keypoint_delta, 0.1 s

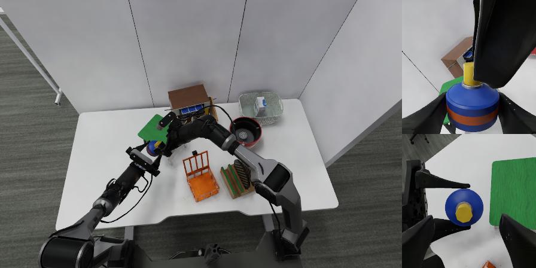R -135 775 418, -69 72 11, 43 28 86, 78. L -177 817 415, 43 26 86, 75 43 -51, 58. Camera 1035, 0 86 51, 100 0 0

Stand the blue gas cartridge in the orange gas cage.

R488510500501500503496497496 L500500500470483520531517479
